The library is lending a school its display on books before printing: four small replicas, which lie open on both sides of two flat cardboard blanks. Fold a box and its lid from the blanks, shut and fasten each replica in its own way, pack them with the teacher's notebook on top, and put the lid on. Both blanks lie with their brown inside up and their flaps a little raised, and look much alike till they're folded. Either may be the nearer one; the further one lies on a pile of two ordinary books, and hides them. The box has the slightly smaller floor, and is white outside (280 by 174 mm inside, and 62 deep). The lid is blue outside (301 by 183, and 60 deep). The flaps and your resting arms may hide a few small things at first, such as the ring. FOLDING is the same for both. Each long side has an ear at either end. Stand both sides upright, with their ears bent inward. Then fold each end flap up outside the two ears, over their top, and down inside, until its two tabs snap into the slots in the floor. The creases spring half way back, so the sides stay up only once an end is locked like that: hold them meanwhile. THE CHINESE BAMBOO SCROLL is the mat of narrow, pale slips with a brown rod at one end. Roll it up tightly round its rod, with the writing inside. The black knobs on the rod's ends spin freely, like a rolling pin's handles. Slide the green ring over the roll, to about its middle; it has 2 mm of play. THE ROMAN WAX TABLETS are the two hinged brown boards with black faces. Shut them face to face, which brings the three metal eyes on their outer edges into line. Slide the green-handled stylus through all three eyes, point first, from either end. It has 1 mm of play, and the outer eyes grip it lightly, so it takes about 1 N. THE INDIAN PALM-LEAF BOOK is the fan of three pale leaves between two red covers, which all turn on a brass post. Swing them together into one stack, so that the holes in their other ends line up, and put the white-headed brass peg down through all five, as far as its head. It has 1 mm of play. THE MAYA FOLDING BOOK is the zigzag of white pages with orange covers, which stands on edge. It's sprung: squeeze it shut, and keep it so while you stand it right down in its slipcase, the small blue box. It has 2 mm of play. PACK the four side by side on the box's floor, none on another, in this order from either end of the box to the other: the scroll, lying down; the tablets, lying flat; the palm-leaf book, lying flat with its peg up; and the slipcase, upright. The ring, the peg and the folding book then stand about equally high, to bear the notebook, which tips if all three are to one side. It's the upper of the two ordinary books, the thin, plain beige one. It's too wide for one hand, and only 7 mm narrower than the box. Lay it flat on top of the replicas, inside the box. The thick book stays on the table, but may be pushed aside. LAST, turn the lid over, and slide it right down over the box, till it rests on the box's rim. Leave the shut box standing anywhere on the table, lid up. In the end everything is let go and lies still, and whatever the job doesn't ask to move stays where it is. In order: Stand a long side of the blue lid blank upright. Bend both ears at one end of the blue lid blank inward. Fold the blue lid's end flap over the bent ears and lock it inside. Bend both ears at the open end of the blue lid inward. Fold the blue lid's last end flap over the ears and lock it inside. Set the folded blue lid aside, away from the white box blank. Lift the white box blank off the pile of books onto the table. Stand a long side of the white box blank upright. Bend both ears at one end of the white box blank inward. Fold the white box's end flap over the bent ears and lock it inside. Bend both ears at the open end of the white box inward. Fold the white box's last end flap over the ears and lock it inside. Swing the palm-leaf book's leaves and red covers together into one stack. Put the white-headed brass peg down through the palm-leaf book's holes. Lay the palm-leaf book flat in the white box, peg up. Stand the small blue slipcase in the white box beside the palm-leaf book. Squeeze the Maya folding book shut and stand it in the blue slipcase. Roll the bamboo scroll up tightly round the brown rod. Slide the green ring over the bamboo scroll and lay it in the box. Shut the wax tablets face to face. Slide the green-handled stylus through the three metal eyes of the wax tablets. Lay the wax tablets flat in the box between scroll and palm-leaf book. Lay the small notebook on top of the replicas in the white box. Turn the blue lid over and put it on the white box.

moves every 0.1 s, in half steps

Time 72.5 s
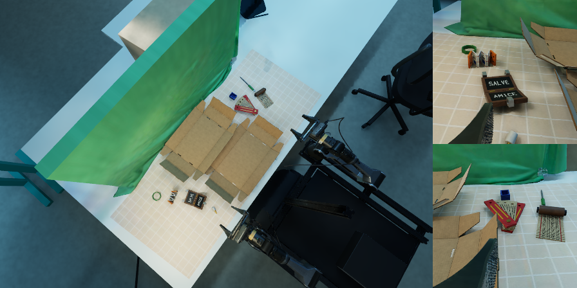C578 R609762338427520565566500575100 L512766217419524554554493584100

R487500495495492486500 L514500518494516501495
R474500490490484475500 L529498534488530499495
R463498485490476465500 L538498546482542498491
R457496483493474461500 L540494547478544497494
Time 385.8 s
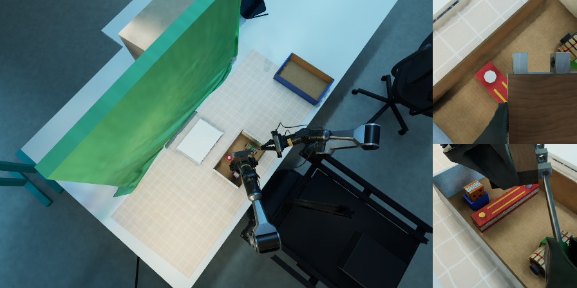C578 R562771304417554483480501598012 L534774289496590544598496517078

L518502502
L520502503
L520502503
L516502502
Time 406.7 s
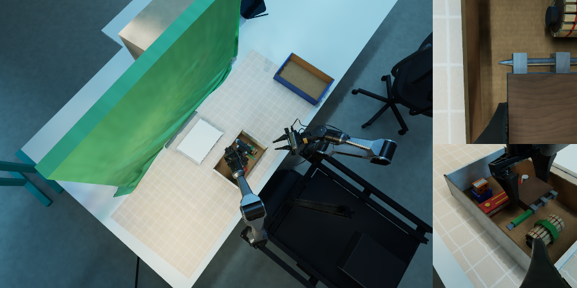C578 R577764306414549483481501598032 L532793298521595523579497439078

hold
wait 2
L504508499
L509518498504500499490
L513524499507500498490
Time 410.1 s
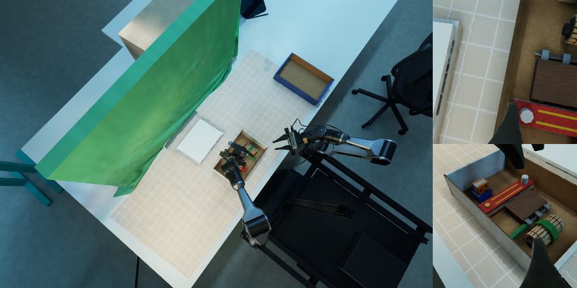C578 R577764306414549483481501598032 L523777296514590540592504461062

L413494469500448492492
L413494469500448492489
L412492471502448492492
L412492471502448492489
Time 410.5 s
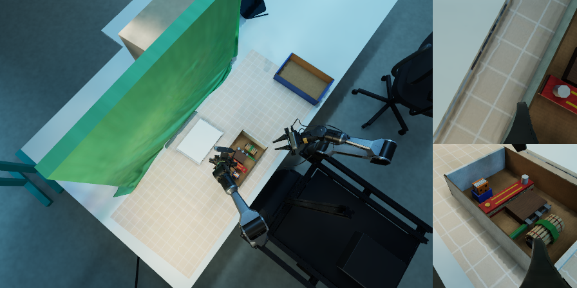C578 R577764306414549483481501598032 L509777292506590543599499488048

L412492471502448492492
L410490472504448493489
L408490474506448493492
L405490475505448495489
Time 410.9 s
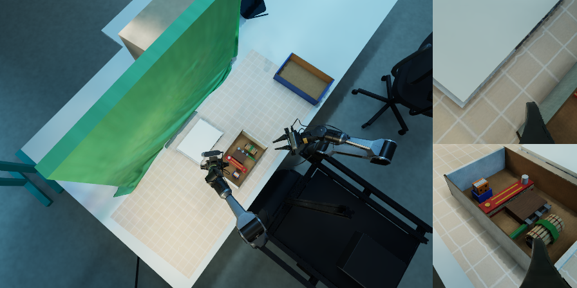C578 R577764306414549483481501598032 L496776288499589545599494515034

L404492473505448495492
L404496473506450493489
L402496472508450494492
L400502478508450494489
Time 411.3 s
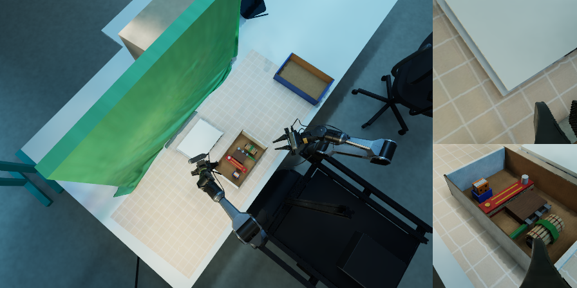C578 R577764306414549483481501598032 L484776285491588546592490537022

L400506486508450492492
L426506491505464495500
R474504514499502496500 L436514503505470495494
R448508527496502491500 L439522514505472495494
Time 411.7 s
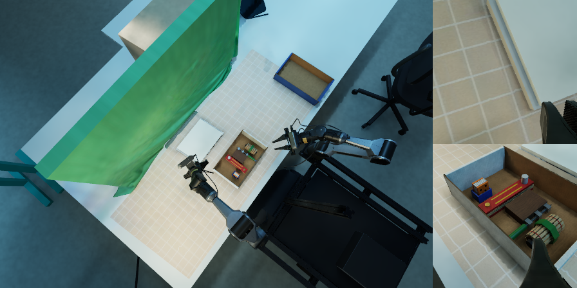C578 R576764307415550482481502598032 L470778285484587547580484557010

R427506540495504488500 L431530523508470494500
R439500533496504493500 L445522514505476495500
R436502534501512496493 L450526521505480497492
R430506537507518498493 L449532533505482497492
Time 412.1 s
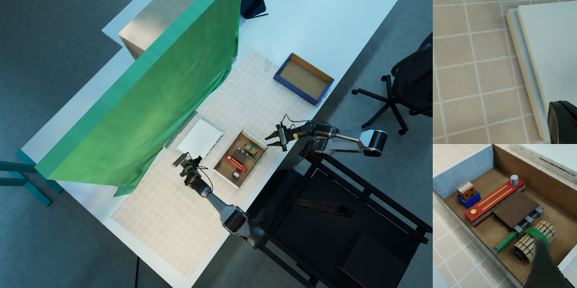C578 R566766312418554484484505599028 L462783290481586547573480566000

R417506544511524498500 L444540544507482498500
R435502540508520500500 L458532531504488499500
R437504538509522498500 L476516515502492500500
R430504537510522494500 L489502504
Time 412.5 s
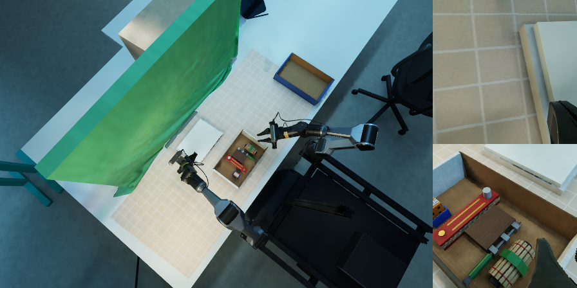C578 R555768318417556496495500600026 L457789294480586548568477570000

R420508542512526493500 L492494500
R440506535508522494500 L492494500
R441508533506524491492 L494494499
R434508534505526489492 L494494499
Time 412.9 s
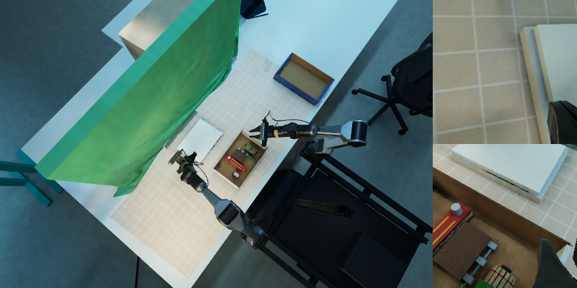C578 R545769324420560510508495599021 L457789294480586548568477570000

R425508540506528485500 L494496499
R424510543502532484500 L496496499
R422512541498530481500 L498496500
R430514537494528480500
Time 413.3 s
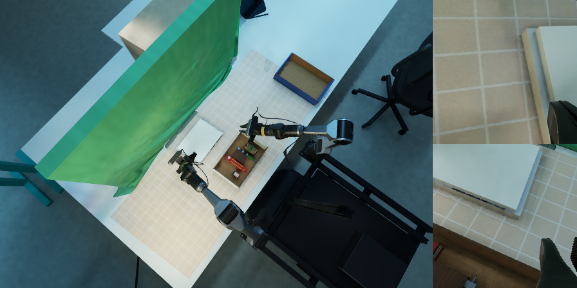C578 R532770332428565524526492596019 L456789294479586547567478570000

R429516532490526481493
R429516532486526482493
R429516530486524482500
R429522528479520483500
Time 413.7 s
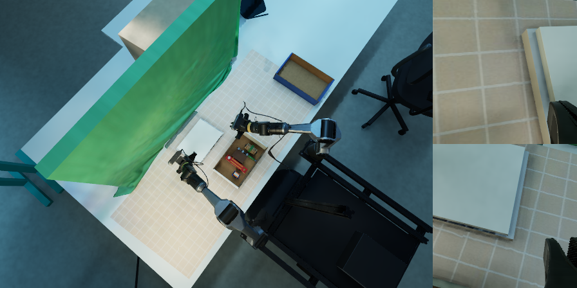C578 R520772338439573530539495592012 L456789294479585547567478570000

R429526528475518484500
R435528530475516486500
R438534528470510487495
R440540527468506488495
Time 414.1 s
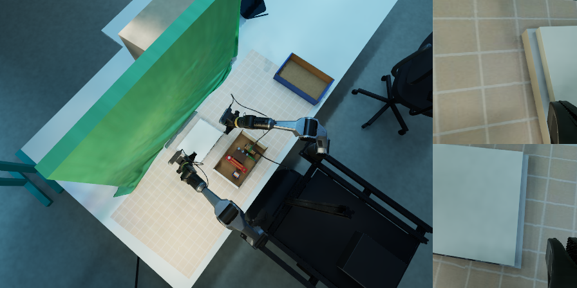C578 R508777343447582524547505588007 L456789294479585547567478570000

R445540524467502490500
R466528512477500494500
R471524508484498498496
R472520506489498502500
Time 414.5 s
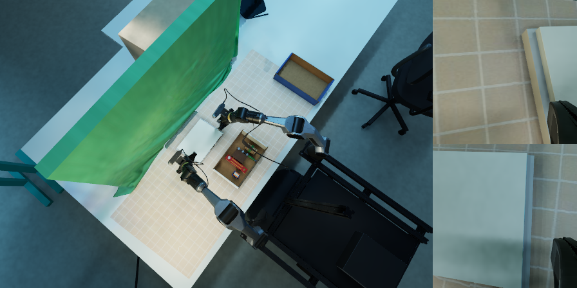C578 R502783346450586514549514586000 L456789294479585547567478570000

R468518507491498502500
R474518506491498502500
R478514505493496502500
R483510504493496502500
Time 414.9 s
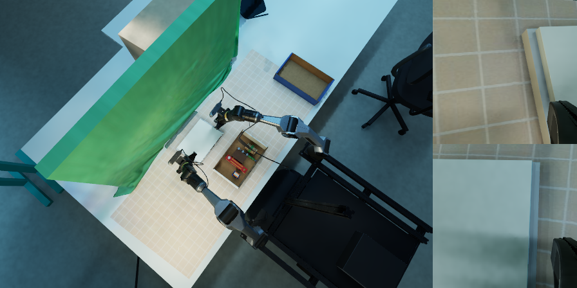C578 R498786348450586511549518585000 L456789294479585547567478570000

R483508504496496501500
R483508502496498501500
R485508503
R487508501496498501500
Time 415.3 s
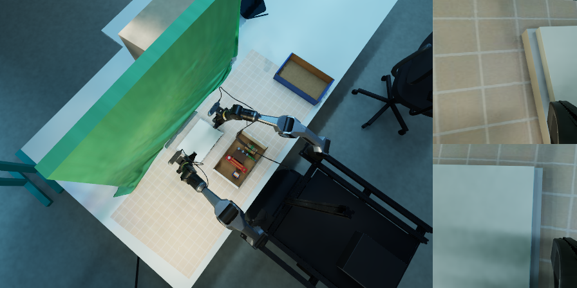C578 R496788349449586509549520585000 L456789294479585547567478570000

R492504500
R494500499
R497498497
R497498497
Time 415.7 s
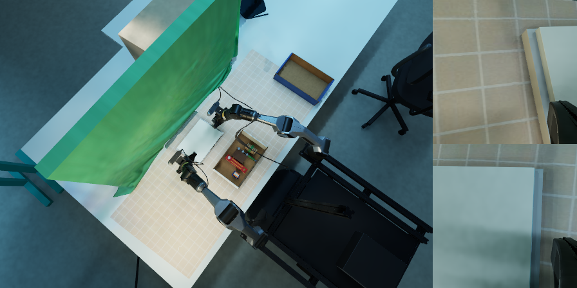C578 R495788349449586508549521585000 L456789294479585547567478570000

R497498497
R497498497
hold
hold
hold
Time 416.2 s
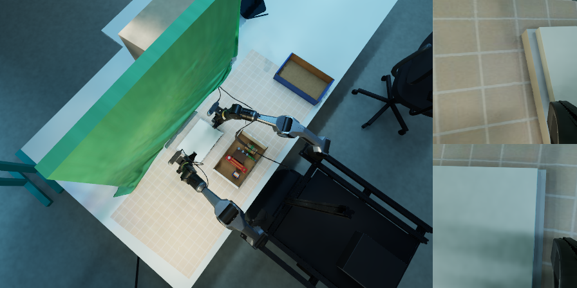C578 R495788349449586507548521585000 L456788294479585547567478570000

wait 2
R495516497 L501516506
R490534491 L504532511
R488548489 L504546511
R486550488 L508558510
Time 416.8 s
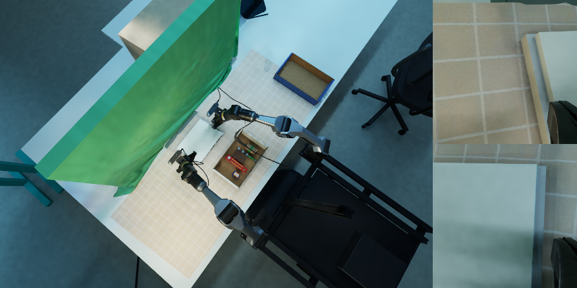C578 R494793349449586507548521585000 L455790296477584548567478571000

R490540489 L509556506
R493532488 L509546504
R493526488 L509540504
R492518484 L510532509
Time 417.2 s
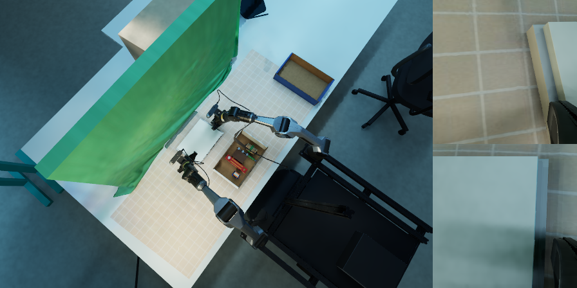C578 R494797349449586508548521585000 L456795296477585548567478571000

R489512479 L514528512
R487508476 L517522514
R485504476 L519520517
R488500481 L514518512
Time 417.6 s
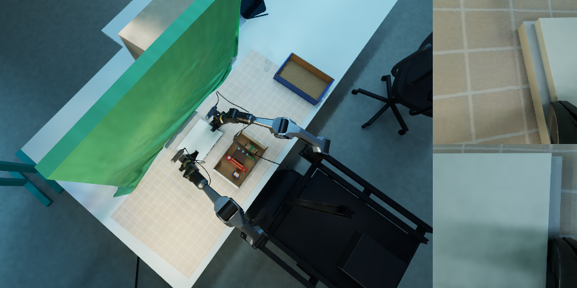C578 R492798347448585507548522585000 L458796298478585548568478570000

R491502479 L512518511
R491502479 L512518511
R492504482 L512518511
R496504483 L512518511
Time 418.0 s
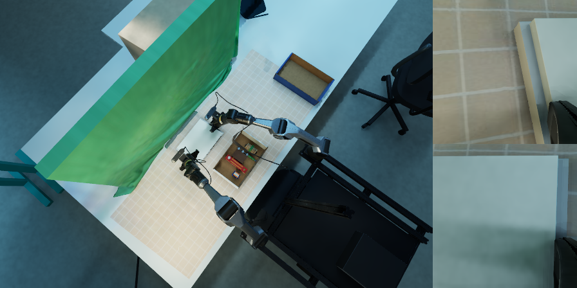C578 R491798346448585507548522585000 L458796299477585548567478571000

R496504483 L510518509
R496504483 L509518506
R496504483 L507518504
R496504483 L507518504
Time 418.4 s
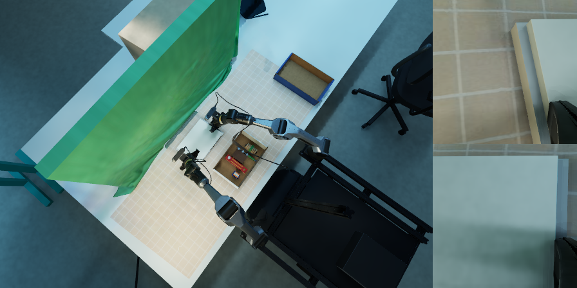C578 R491798346449585508548522585000 L459796300477584548567478570000

R495504485 L507518504
R495504485 L506518501
R497504487 L506516499
R497504487 L505516497
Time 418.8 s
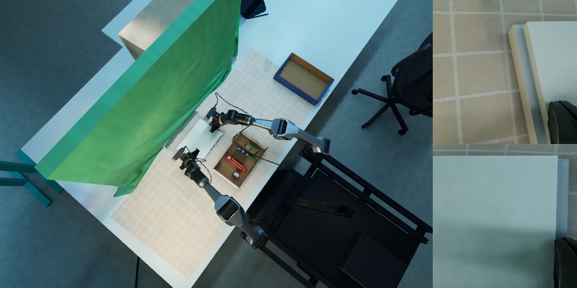C578 R491798346449586509549520585000 L459796300477584549568478570000

R496504489 L505514497
R496502489 L505514497
R498502489 L505512497
R498502489 L505512497
R498502491 L505512497
R498502491 L505510497
R498502491 L505510497
R498502491 L505510497
R498502491 L505510497
R498502493 L503510497
R498502493 L504510499
R498502493 L505510497
R498502493 L503510497
R499502494 L505510497
R499502494 L505510497
R499502494 L505510497
R499502494 L503510497
R499502494 L505510497
R499502494 L505510497
R502502499 L495502486
R505502503 L487492476
R505502503 L483506469
R505502503 L481518469
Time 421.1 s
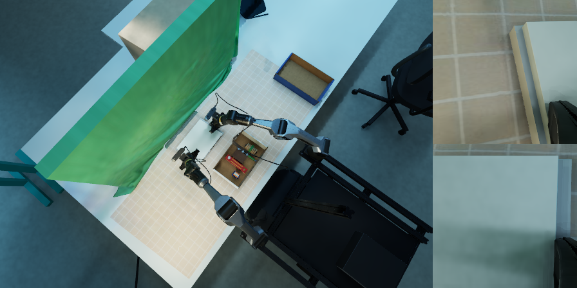C578 R490798345448585509548521585000 L458796300477584549568478570000

R507502506 L484520472
R510502511 L492520475
R509502513 L495522478
R509502513 L498522483
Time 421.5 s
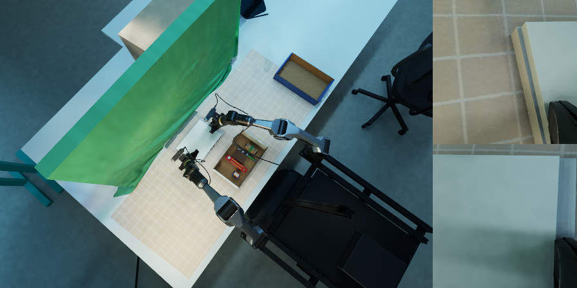C578 R490798345448585508548521585000 L458796300478584550569477569000

R510502511 L501522488
R508502510 L501522488
R508502510 L500522490
R508502510 L505520495
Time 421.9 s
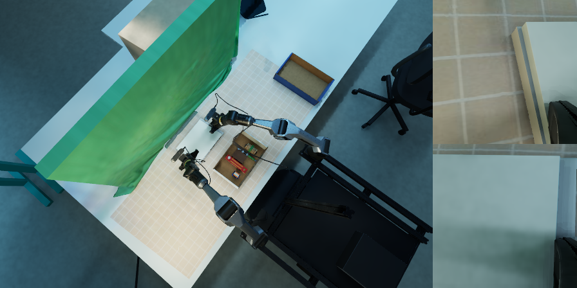C578 R490798345447585508547522585000 L458796300478584550568477569000

R508502510 L505520495
R503502505 L509522498
R498500500 L512522503
L512520503
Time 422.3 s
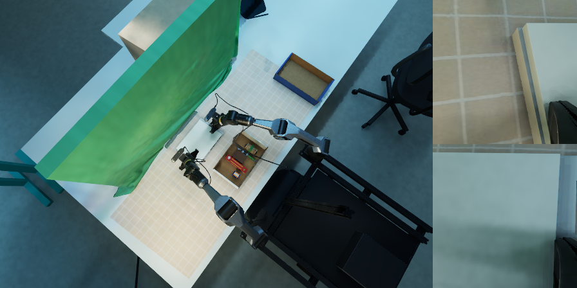C578 R491798344448585507547521585000 L457796300477584550567477570000

L512520501
R495502503 L512522501497502497500
R495500503 L512522501497504497500
R495500503 L512520501497504497500
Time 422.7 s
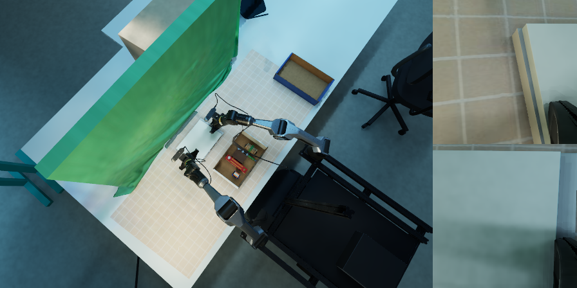C578 R491798344449586507548521585000 L457796300476584549568478570000

R495500503 L513522499497502497500
R495500503 L513522499497502495500
R496500501 L513522499497502495500
R498500501 L511522498495502495500
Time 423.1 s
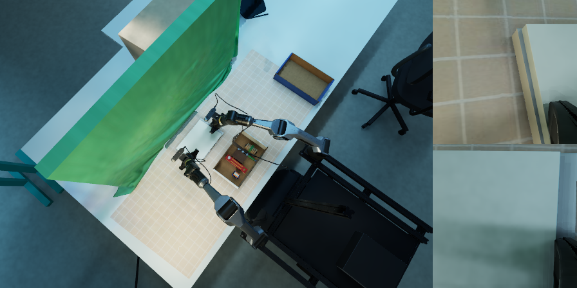C578 R491798344450586507548521585000 L457796300476584549568478570000

R498500501 L513522499495502495500
R496500501 L513522499495502495500
R498500501 L511520496497502497500
L511520498
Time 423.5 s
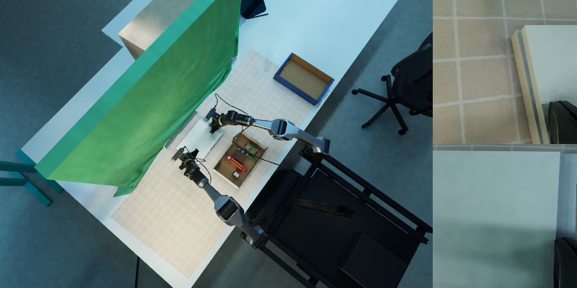C578 R491798344449586508548521585000 L457796300476583550568478570000

L511520498497502497500
L511520496495502495500
L513520497495502495500
L513520497495502495500
L506500491
L501482486
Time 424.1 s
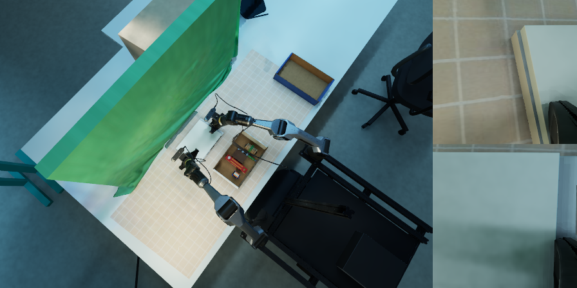C578 R490798344449585508548521585000 L457796301476583550568478570000

L492482471
L483484461
L479484458
L481494460
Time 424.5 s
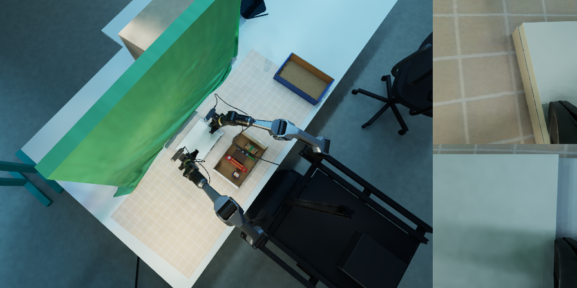C578 R490798344448585508548521585000 L457796299478584549569477569000

R504502501 L480502462
R505502503 L480506464
R505502503 L478510462
R505502503 L478514462
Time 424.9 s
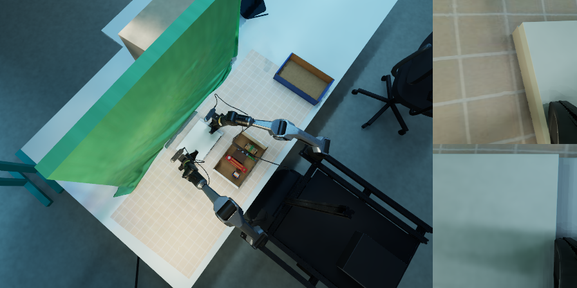C578 R490798344448585508548521585000 L457796299480584551569476568000

R503502503 L482516465
R503502503 L481514469
R503500503 L484514472
R503500503 L486516474
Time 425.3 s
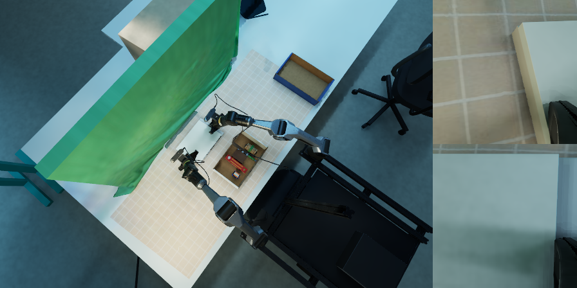C578 R490798344448585508548521585000 L457796299480584551570476568000

L486516474496496501500
L484514473
L484514473
L484516473496496501500
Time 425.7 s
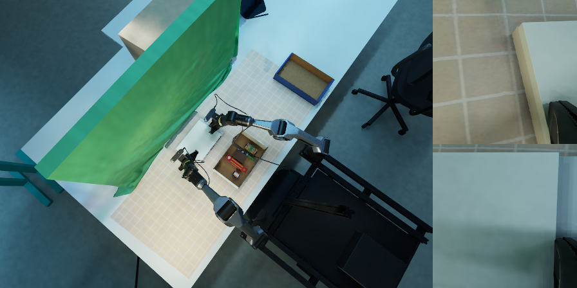C578 R490798344448585508548521585000 L457796299480584551569476568000

L486516474496496501500
L486516474496496499500
L486514474
L486516474496496501500
L486518472494496499500
L486516472496496499500
L486516472496496499500
L486518472494496499500
L486516472496496501500
L495496485496496499500
L505476497496496499500
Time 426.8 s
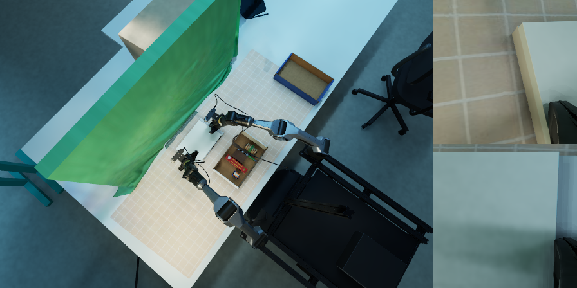C578 R490798344448585508548521585000 L457796299479583551569476568000

L505466495494496499500
L498454491
L498456491
L493458494
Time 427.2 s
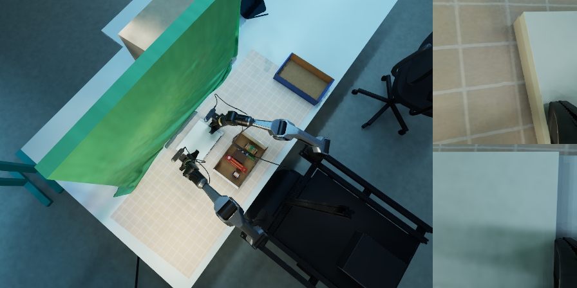C578 R490798344448585508548521585000 L459796298481587546568478570000

L481458485505498505500
L469458474505498505500
L469458474505498505500
L466460469505498505500
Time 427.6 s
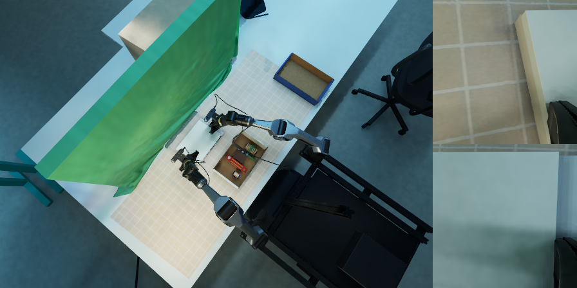C578 R490798344448585508548521585000 L459796297482587546569478569000

L463462466505498505500
L461464464505498505500
L468464472505496505500
L473466483506496508500
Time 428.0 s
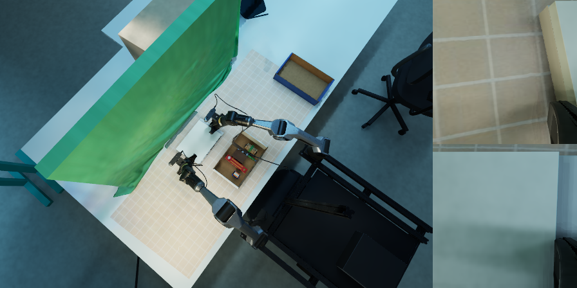C578 R490798344448585508548521585000 L456798292483588544568478570000

L475466492508496508500
L478466497510498509500
L474466498510496511500
L471464499512496511500
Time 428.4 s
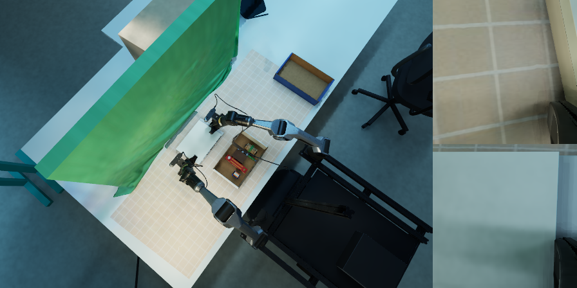C578 R490798344448585508548521585000 L457801291484589544568478569000

L471458501512496511500
L471452501512496511500
L471448501510496511500
L471448501509494513500
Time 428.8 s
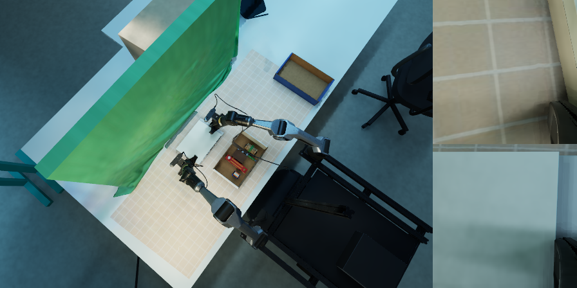C578 R490798344448585508548521585000 L457802292485588544569477569000

L469446501509494513500
L469446499511494513500
L473450500510496511500
L479458501508498508500
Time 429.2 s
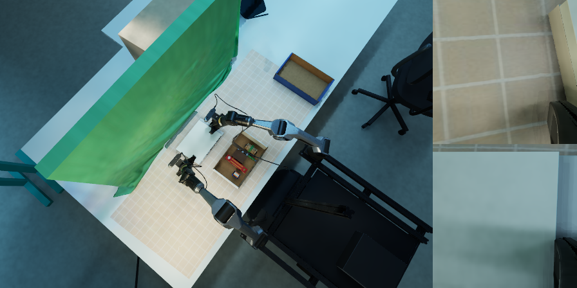C578 R490798344448585508548521585000 L454798291481587546568478570000

L491474502505500505500
L497486505
L499492504
L500496502
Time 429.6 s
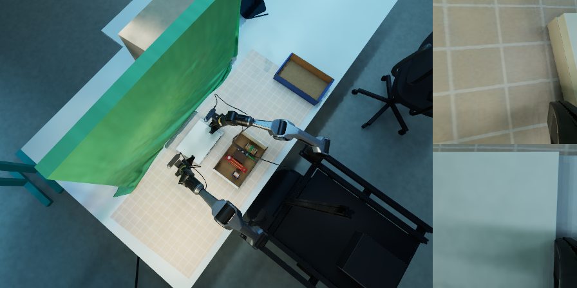C578 R490798344448585508548521585000 L453796291479586547568478570000

hold
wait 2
L501506502
L503514505
L504520507
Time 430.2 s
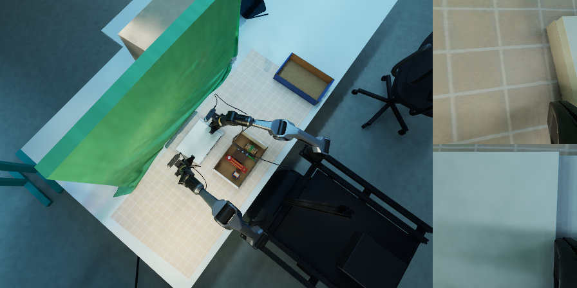C578 R490798344448585508548521585000 L452795291478585548568478570000

L509524506499498498500
L511528505
L515530508
L517532508497500495500
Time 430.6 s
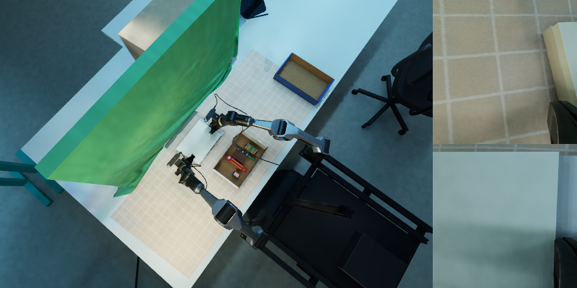C578 R490798344448585508548521585000 L452795293477584549568478570000

L519530509495500495500
L519528509495500495500
L518528504495500495500
L512526501
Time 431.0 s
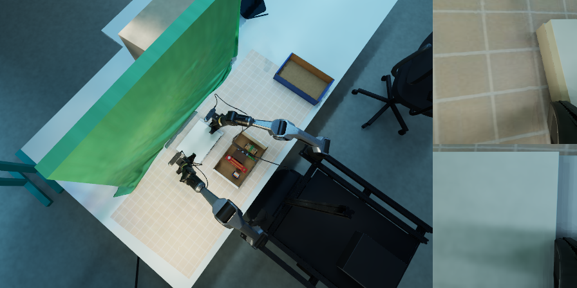C578 R490798344448585508548521585000 L454796294478584549568477570000

L509526498
L507526498
L507524498
L507524498
L507520498
